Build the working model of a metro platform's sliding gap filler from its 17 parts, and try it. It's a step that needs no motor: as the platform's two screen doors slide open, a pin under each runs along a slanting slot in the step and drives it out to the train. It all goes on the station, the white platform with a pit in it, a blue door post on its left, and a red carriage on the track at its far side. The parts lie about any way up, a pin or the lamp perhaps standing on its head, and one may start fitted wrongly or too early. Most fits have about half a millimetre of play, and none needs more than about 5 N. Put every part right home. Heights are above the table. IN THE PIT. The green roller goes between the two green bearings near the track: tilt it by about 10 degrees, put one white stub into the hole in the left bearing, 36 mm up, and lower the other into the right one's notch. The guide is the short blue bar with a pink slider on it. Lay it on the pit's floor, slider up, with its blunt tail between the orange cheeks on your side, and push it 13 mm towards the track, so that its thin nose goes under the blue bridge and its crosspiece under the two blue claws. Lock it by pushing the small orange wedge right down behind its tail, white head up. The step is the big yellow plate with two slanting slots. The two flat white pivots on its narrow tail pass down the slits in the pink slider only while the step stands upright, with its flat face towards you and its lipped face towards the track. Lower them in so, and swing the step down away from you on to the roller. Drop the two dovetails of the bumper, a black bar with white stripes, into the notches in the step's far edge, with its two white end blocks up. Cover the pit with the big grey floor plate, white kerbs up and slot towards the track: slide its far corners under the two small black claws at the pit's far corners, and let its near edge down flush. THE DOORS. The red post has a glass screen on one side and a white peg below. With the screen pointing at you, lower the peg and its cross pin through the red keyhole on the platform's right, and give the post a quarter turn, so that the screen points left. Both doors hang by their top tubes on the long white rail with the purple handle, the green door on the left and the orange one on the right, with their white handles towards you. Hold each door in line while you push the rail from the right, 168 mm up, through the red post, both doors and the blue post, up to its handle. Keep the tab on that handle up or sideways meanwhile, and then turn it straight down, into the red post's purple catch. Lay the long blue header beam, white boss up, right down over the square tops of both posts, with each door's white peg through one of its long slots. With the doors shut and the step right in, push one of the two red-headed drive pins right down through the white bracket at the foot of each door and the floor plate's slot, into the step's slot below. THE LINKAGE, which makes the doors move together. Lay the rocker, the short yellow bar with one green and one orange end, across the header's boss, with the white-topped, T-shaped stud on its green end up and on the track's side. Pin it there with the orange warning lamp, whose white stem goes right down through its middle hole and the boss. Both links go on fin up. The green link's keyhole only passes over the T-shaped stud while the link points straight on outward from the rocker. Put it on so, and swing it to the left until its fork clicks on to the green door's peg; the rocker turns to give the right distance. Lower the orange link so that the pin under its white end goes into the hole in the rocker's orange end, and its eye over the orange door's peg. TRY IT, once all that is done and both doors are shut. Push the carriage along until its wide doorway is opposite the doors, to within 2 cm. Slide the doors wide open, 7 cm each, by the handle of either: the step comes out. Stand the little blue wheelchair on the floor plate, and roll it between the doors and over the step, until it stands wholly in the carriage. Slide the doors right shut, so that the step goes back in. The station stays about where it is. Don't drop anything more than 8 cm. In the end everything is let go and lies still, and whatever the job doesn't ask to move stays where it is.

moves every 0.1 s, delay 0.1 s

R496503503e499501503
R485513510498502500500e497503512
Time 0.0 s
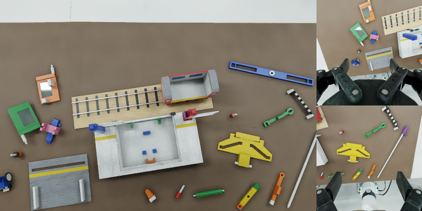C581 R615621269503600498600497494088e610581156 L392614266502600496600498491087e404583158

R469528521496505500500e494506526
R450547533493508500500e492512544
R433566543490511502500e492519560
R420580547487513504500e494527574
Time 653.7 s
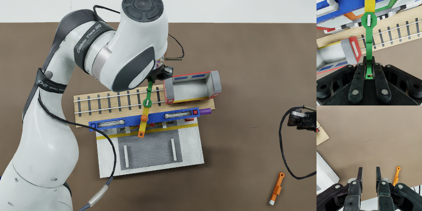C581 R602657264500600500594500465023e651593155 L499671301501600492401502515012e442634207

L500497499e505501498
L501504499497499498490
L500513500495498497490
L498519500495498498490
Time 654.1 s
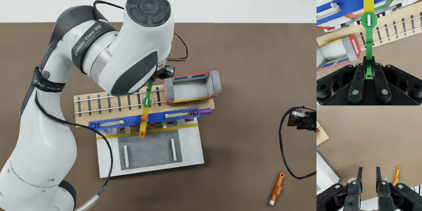C581 R602657264500600500594500465023e651593155 L500666301500600497401500517012e440631207

L497519500495498499490
L498516499495498499490
L498514499495498499490
L499512499496498498490
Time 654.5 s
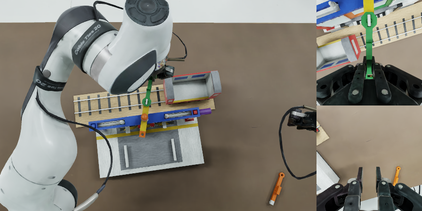C581 R602657264500600500594500465023e651593155 L499668301499600495401500516012e441633207

L499508500497498498490
L498503501
L496499502
L496496502
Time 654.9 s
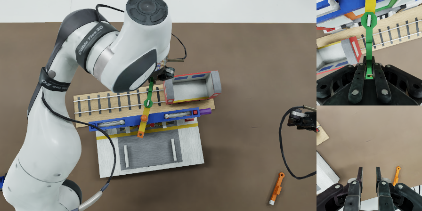C581 R602657264500600500594500465023e651593155 L500671300501600492401502514012e443634207

L496496502
L498497502
L499498501
hold
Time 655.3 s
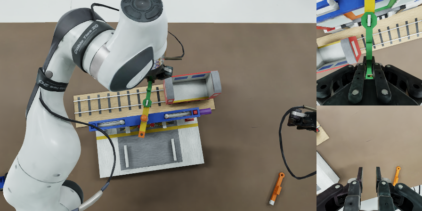C581 R602657264500600500594500465023e651593155 L499671301502600492401503514012e443634207

hold
hold
hold
hold
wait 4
